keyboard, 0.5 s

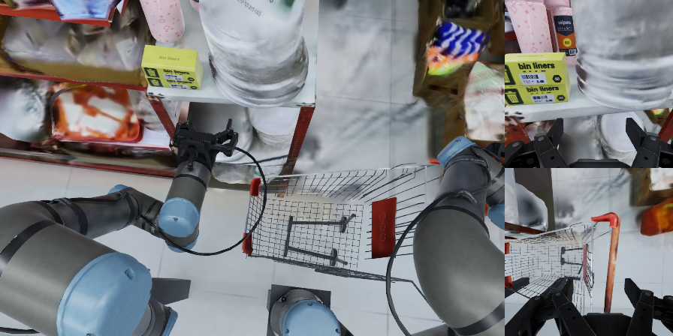R 607 1018 242, -5 99 10, 99 6 -12, 78. L -99 855 387, 17 37 91, 98 0 -18, 88. Camera 893, 0 96 29, 100 0 0

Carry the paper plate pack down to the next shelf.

R> a6 r22 w18 j1 x5 L> d6 f4 w2 i2 q1
